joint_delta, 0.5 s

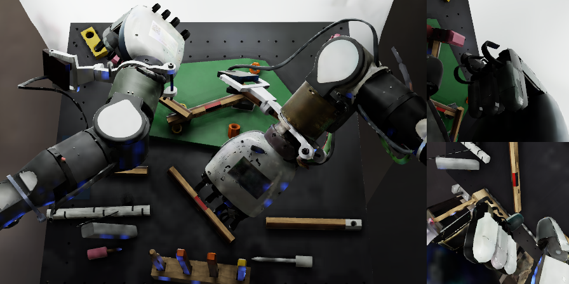R joints -12 -84 92 -118 88 -10, 391 -63 83, -25 -22 -94, 60 -80 3, 21, tips 41 94 65, 43 47 71, 23 74 2, 36 73 -13, 47 71 -29. L joints 15 -82 75 84 41 12, 579 107 116, 22 14 -97, 94 -29 17, 24, tips 35 -97 76, 32 -45 78, 25 -73 17, 41 -70 5, 56 -67 -8. Camera 153 -24 854, 38 1 -93, -4 -100 -3

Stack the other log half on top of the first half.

R459392555513439493506t500500500i500501500 L488513514500558384510t500499500i500501500
